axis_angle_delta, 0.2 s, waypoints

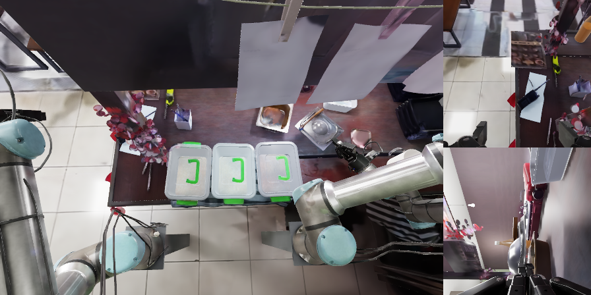R 435 -513 103, 79 62 0, 0 0 -100, 4. L 366 557 523, 46 -1 -89, 0 -100 1, 88. Camera 47 20 1094, 35 0 -94, -2 -100 0

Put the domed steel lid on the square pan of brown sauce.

right position: 2.3 1.1 0.0; rotation: -0.12 0.02 0.99 3.0; gripper: 0.0
left gripper: 8.8
